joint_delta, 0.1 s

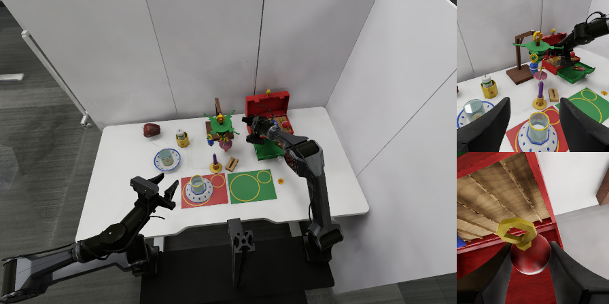R joints 22 131 -93 -52 20 -100, 566 -157 89, 73 -2 -69, 18 97 16, 37. L joints -75 22 -15 72 42 -75, 188 190 269, 83 -50 -25, -52 -86 0, 50. Camera -181 10 975, 55 -2 -84, -7 -100 -1

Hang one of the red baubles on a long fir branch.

R474402603708503498463 L500500500500500500501
